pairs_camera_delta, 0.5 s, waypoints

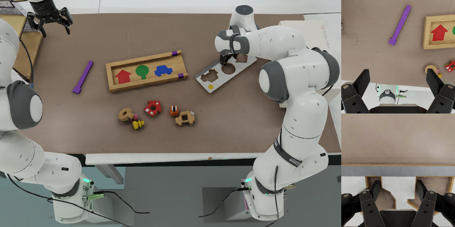R 298 -267 1433, 1 42 91, 79 -56 25, 67. L -439 -305 1100, 5 56 82, 99 -14 4, 88. Camera 1200, 0 -42 -91

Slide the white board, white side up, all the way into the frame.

R: position x=-2 y=-4 z=-4 rotation rx=+0.1 ry=-0.1 rz=+0.0 grip=+1
